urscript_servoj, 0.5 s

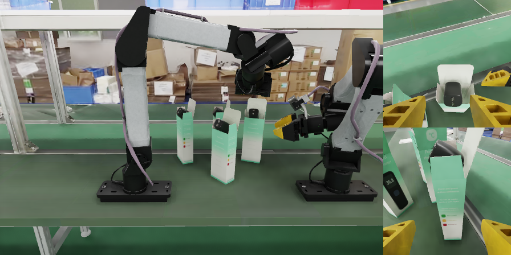R joints -17 60 20 -39 -75 -75, 181 -166 135, 33 91 -25, 93 -35 -4, 70. L joints -82 90 80 -47 -50 -47, 178 -72 259, 81 -24 -53, -30 -95 -2, 44. Camera -581 126 420, 94 0 -35, 0 -100 0
servoj([-0.2993, 1.0419, 0.3570, -0.6812, -1.3077, -1.3167]) # right
rq_move(66) # right
servoj([-1.4293, 1.5701, 1.4011, -0.8150, -0.8648, -0.8286]) # left
rq_move(135) # left

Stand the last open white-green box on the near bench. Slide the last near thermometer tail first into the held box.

servoj([-0.3016, 1.0383, 0.3788, -0.6800, -1.3242, -1.3121]) # right
rq_move(65) # right
servoj([-1.4356, 1.5628, 1.4272, -0.8079, -0.8670, -0.8221]) # left
rq_move(137) # left
